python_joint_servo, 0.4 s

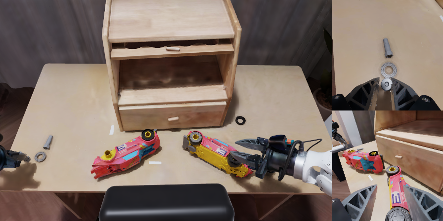R joints -16 8 -22 -113 68 -13 35, 340 -223 170, 47 80 -38, 82 -55 -15, 38. L joints 37 5 -3 -92 -75 20 -25, 373 458 85, 50 -26 -83, -33 -94 10, 14. Camera -4 2 853, 58 -2 -81, -2 -100 1
right.servo_j([-0.279, 0.142, -0.392, -1.970, 1.188, -0.232, 0.614])
right.gripper.move(0.038)
left.servo_j([0.652, 0.090, -0.049, -1.606, -1.302, 0.340, -0.429])
left.gripper.move(0.014)

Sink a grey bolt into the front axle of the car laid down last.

right.servo_j([-0.301, -0.010, -0.454, -1.997, 1.700, -0.245, 0.681])
left.servo_j([0.640, 0.129, -0.024, -1.770, -1.606, 0.289, -0.465])
left.gripper.move(0.000)
